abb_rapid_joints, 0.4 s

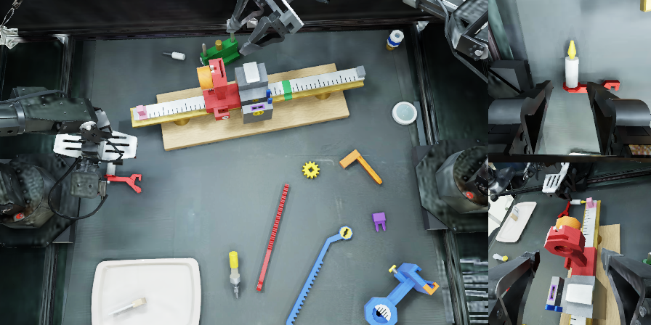R joints -50 24 -9 -111 -74 104, 251 11 236, -46 78 -42, 87 31 -39, 65. L joints 24 -13 53 -1 60 117, 74 305 59, -10 16 -98, -6 -99 -15, 37. Camera -171 13 885, 27 -1 -96, -3 -100 0
T_ROB_R: MoveAbsJ [-50.0,23.6,-9.2,-111.0,-74.0,104.4], vmax, fine, tool0;
T_ROB_R: g_MoveTo 65.0;
T_ROB_L: MoveAbsJ [24.4,-13.4,53.3,-1.4,59.7,116.9], vmax, fine, tool0;
T_ROB_L: g_MoveTo 37.2;

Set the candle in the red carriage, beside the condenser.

T_ROB_L: MoveAbsJ [24.2,-11.9,54.8,-1.4,56.8,117.3], vmax, fine, tool0;
T_ROB_L: g_MoveTo 36.5;
